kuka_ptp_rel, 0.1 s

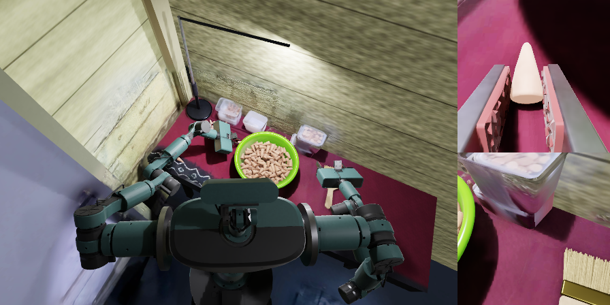R joints 77 -82 68 141 -18 -75 -158, 332 -418 187, 82 1 -58, -1 -100 -2, 86. L joints -129 -114 120 -34 -46 49 73, 545 -48 17, 11 -74 -66, -99 -6 -10, 15. Camera -137 31 1237, 45 -2 -89, -3 -100 1

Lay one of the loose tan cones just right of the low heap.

L: PTP_REL {A1 0.53, A2 0.16, A3 0.38, A4 -1.03, A5 0.45, A6 -0.24, A7 -0.66}
L: GRIP(28.1)
